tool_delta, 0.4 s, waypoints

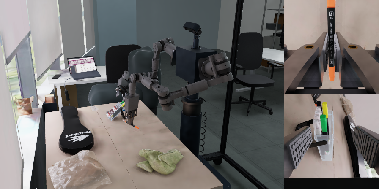R -161 719 1887, -9 34 -94, -60 -77 -22, 57. L -78 800 1647, -7 100 7, 69 -1 72, 7. Camera 847, 0 34 94, 100 0 0

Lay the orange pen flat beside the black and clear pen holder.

R500500501500500500501 L508500503501499487498
